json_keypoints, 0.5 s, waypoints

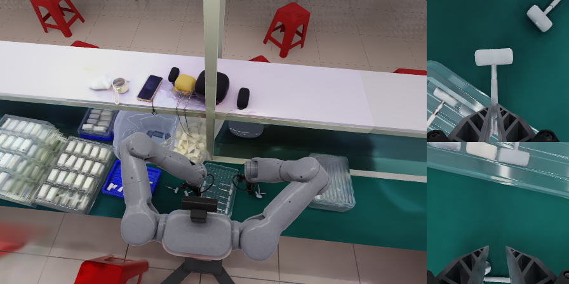R 319 -221 68, 0 0 -100, 100 7 0, 15. L 272 73 68, -3 6 -100, 88 47 0, 4. Camera -106 -47 1334, 48 3 -88, 10 -100 1
{"right": {"points": [319.6, -220.9, 187.6, 301.8, -222.4, 67.7, 336.6, -220.1, 67.6]}, "left": {"points": [276.1, 65.7, 187.8, 283.2, 78.5, 68.1, 261.8, 67.0, 68.1]}}

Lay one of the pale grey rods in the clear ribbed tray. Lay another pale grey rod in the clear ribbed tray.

{"right": {"points": [308.0, -325.2, 192.5, 289.8, -328.7, 72.6, 325.0, -322.2, 72.4]}, "left": {"points": [356.8, -44.6, 174.1, 368.9, -30.8, 55.1, 349.0, -28.2, 55.1]}}
